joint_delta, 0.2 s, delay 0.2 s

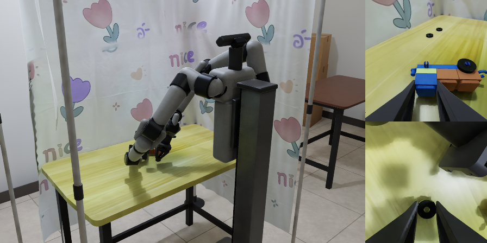R joints -70 -19 -120 -67 110 14 18, 313 178 37, 18 34 -92, 86 -51 -2, 25. L joints -8 50 -38 -76 34 -33 -41, 445 162 33, 48 -84 -25, -87 -49 -1, 30. Camera -1048 1182 848, 71 -61 -34, -65 -76 0

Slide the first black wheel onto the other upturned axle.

R400548546500500549414475 L500500500500500500500470
